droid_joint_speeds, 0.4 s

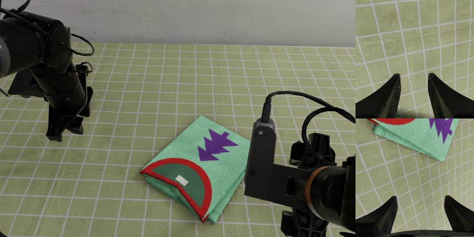R joints 53 76 -45 -40 50 -1, 250 -148 124, 54 -8 -84, 81 -20 54, 69. L joints -12 107 -82 6 54 -98, 411 213 101, 26 3 -97, 95 -18 25, 32. Camera 21 30 514, 69 -1 -72, -1 -100 1

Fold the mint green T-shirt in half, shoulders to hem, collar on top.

[-0.05, -0.11, 0.05, 0.11, -0.06, -0.10, 0.30, 0.00, 0.00, 0.00, 0.00, 0.00, 0.00, 0.67]
